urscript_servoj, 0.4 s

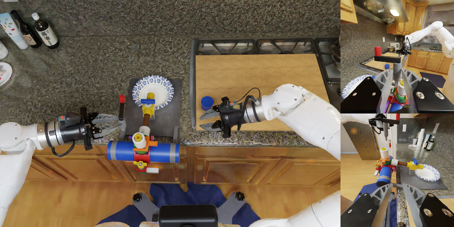R joints 60 -47 -76 -101 101 -13 56, 410 -61 203, 6 86 -50, 100 -7 1, 23. L joints 63 19 -57 -99 -97 -2 -75, 369 211 303, 27 -95 -16, -96 -28 5, 21. Camera -12 0 1031, 49 6 -87, 0 -100 -7
servoj([1.0472, -0.8205, -1.3347, -1.7679, 1.7544, -0.2314, 0.9742]) # right
rq_move(186) # right
servoj([1.0982, 0.3364, -1.0014, -1.7302, -1.6915, -0.0311, -1.3005]) # left
rq_move(191) # left

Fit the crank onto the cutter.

servoj([1.0798, 0.2885, -0.9069, -1.7999, -1.7232, -0.1769, -1.2808]) # left
rq_move(255) # left
